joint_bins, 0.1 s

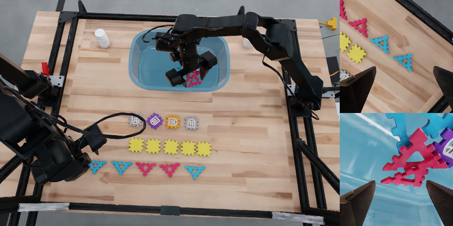R joints -16 140 113 -81 -12 41, 73 -74 19, -28 -21 -94, 52 -85 4, 67. L joints -45 90 73 -59 3 5, -247 247 148, -19 -16 -97, -61 79 -1, 79. Camera -308 5 778, 32 1 -95, 4 -100 1

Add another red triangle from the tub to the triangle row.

128 129 129 128 129 128 145 128 128 128 128 128 128 255
